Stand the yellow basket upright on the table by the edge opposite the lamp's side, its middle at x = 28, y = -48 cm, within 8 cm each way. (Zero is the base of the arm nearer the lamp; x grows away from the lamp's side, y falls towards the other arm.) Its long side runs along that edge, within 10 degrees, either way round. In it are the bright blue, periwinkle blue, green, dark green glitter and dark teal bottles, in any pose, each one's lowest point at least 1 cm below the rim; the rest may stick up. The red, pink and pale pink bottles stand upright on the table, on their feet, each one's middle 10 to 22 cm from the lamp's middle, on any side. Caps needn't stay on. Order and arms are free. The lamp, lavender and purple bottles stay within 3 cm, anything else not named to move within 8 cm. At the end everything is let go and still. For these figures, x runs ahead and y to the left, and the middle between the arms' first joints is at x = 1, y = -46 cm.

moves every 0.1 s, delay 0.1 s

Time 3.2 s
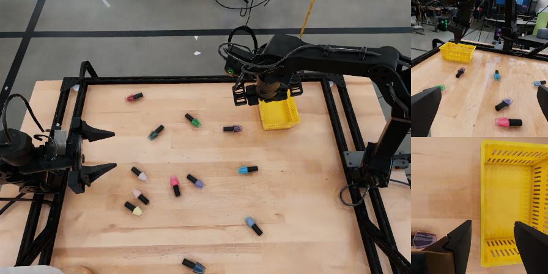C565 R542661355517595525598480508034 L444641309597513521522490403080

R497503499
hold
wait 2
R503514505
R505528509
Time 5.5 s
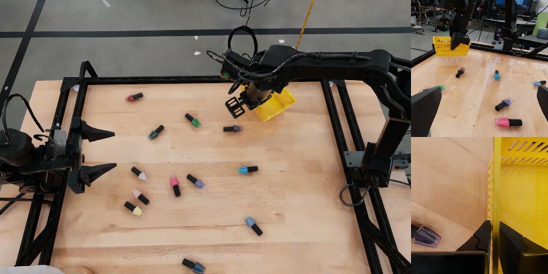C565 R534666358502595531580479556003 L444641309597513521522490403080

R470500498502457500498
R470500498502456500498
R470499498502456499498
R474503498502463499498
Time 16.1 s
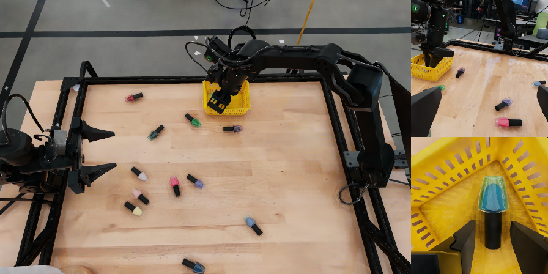C565 R513678370478597513551500586028 L444641309597513520522490403079

R509460458497504499500
R511474442496505498500
R513486437497506497500
R513497434498506497505
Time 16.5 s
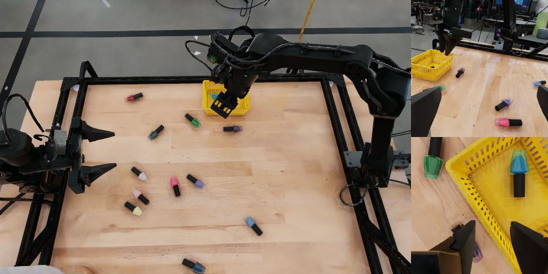C565 R516664353480597511556502583028 L444641309597513520522490403079

R512501433498506498505
R513503434499506498505
R513503434499507499500
R513504433499506499500
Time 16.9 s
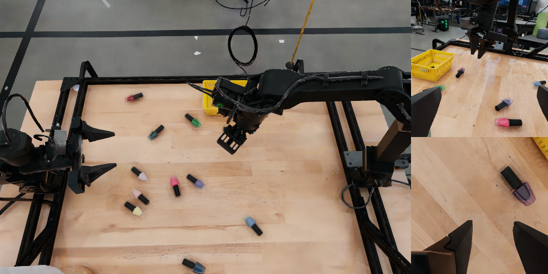C565 R522664326485598511563501578033 L444641309597513520522490403079

R512504433500506499500
R512503434501506500500
R513502434501506501500
R513502434501506502500
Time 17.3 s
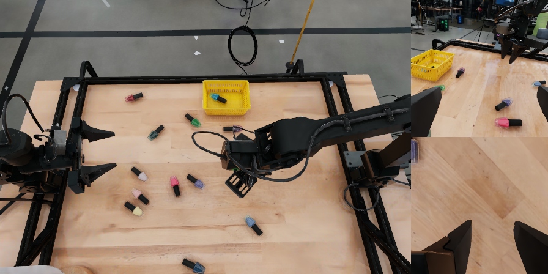C565 R528665299487598514569499572034 L444641309597513520522490403079

R513503434502506501500
R512505436502506502500
R511506437502506503500
R508509455501504502500
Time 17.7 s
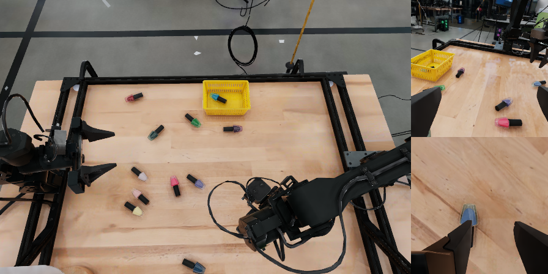C565 R534666273486597518575499566034 L444641309597513520522490403079

R504511470500502502500
R501508488
R500502495
hold
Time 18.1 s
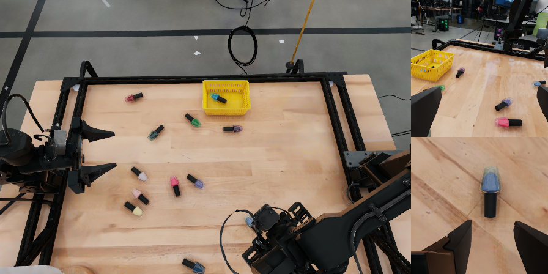C565 R535670263484597519577500564034 L444641309597513520522490403079

hold
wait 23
R497514502
R495529505501501500500
R494531507
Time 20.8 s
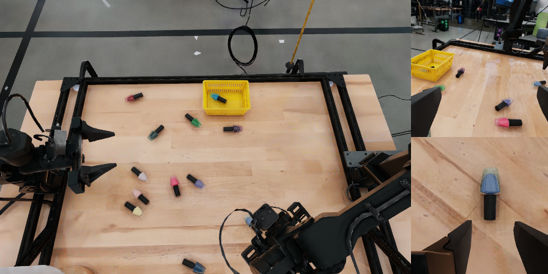C565 R535673263484597519577500563034 L444641309597513520522490403079

R495525506
R496517504
R497513502
R498507501500500500466
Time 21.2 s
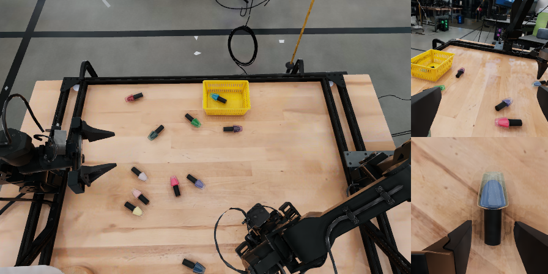C565 R533682265484597520578500563034 L444641309597513520522490403079

R500505501500500500466
R500502501500500500478
R500502500500500500485
R500502500500500499485
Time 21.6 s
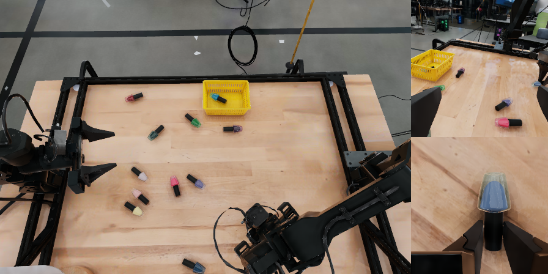C565 R533683266483597520578500563015 L444641309597513520522490403079

R500501499500500500485
R500486501
R500472503
R497461520500504500490
R493459537499507500490
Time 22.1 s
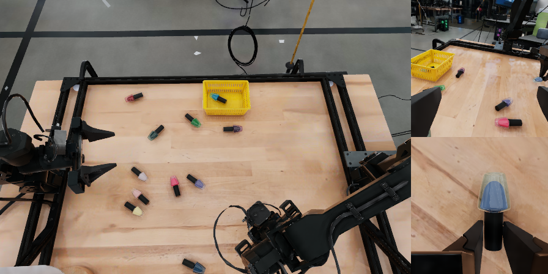C565 R533677267484597521578500562015 L444641309597513520522490403079

R489470551500510500490
R488482557500511500490
R488492560500512500490
R487495561500512500490
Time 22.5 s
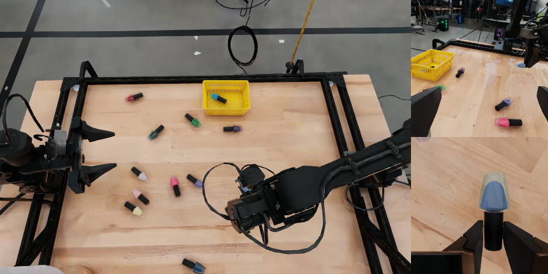C565 R528666287487597522586500550015 L444641309597513520522490403079

R486497561500512500490
R487499561500512500490
R487500561500512500490
R487500561500511500490
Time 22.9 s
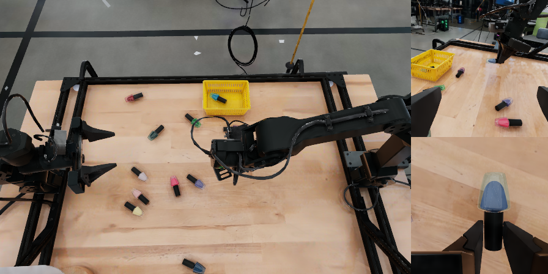C565 R522666312492597524594499535015 L444641309597513520522490403079

R486498561500511501490
R488498560500512501490
R488498561500513501490
R487498560500512500490
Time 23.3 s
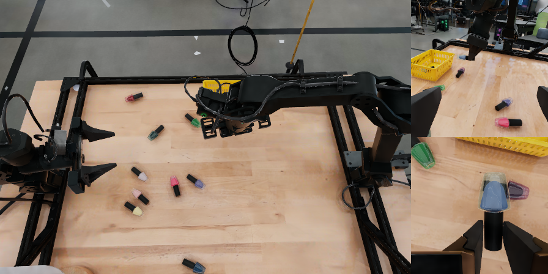C565 R516665336495597525598500518015 L444641309597513520522490403079

R487498559500511500490
R488497556501510501490
R491499543500508500490
R493499531500506500490
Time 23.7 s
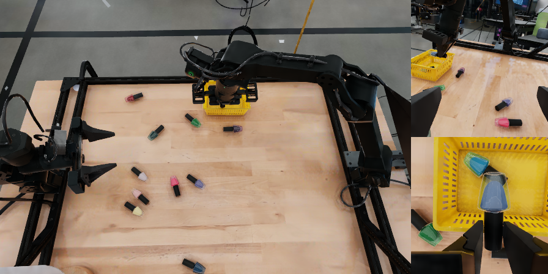C565 R511665359499597526600500503015 L444641309597513520522490403079

R495499515500503500490
R499500505
hold
hold
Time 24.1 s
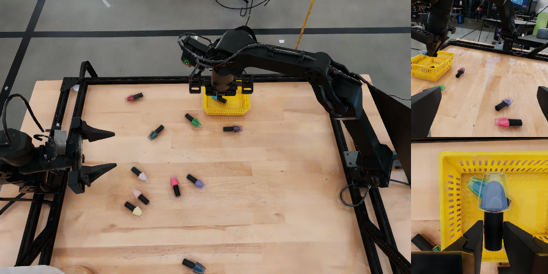C565 R509665364500597526600500499015 L444641309597513520522490403079

hold
hold
R498515500
R498529502
R499529501
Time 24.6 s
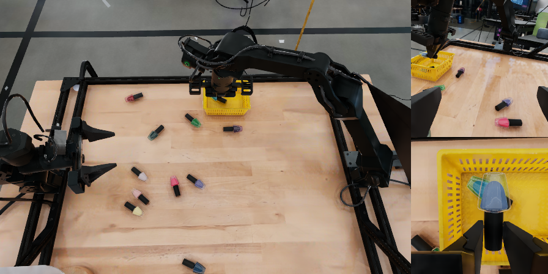C565 R509669364500597526600500499015 L444641309597513520522490403079

R499523500
R499512500500500500514
R500507500500500500514
R501502499500500500512
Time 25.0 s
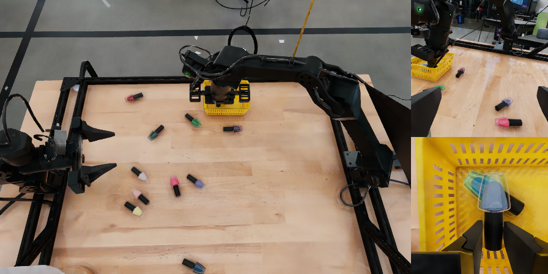C565 R509677365500597526600500499021 L444641309597513520522490403079

hold
R499484496
R501469493501498500500
R497466471502492501500
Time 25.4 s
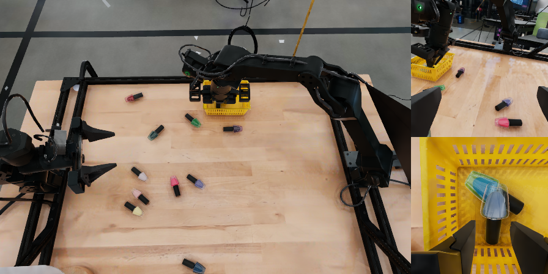C565 R509676364500597526600501500028 L444641309597513520522490403079

R493473451503486501500
R490485438504483501500
R491492436505482501500
R491498437505482502505
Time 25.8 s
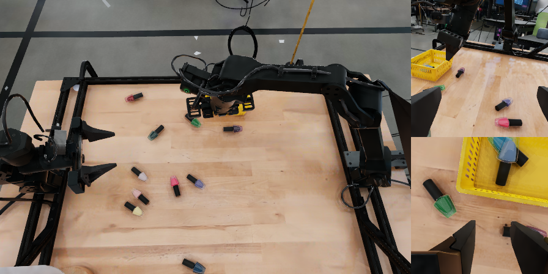C565 R506664344493595529598502519028 L444641309597513520522490403079

R490501435504482502505
R491503435504482502500
R491503434504482502500
R490503435504483503500
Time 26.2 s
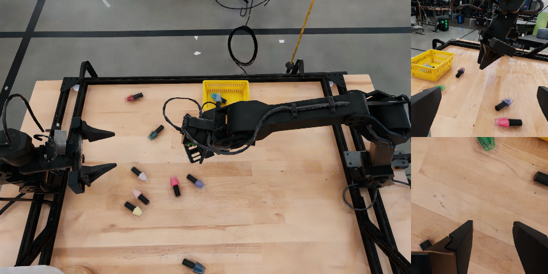C565 R504664318482593532590503543032 L444641309597513520522490403079

R490503436504483503500
R490502435504482504505
R491502435503483503500
R491503435503483503500
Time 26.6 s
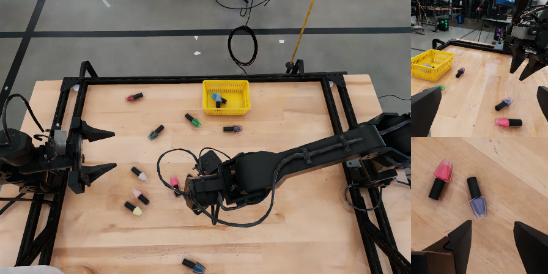C565 R500665292469590530577505564035 L444641309597513520522490403079

R491503436503483504500
R489502435503483505500
R489503435503483504500
R489504439503484504500
